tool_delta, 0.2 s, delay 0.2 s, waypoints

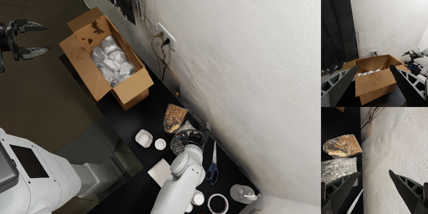R 165 941 185, 29 67 69, 61 -68 41, 81. L -393 664 446, 93 26 26, 27 -3 -96, 82. Camera 1108, 0 96 28, 100 0 0

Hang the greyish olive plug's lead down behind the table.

done
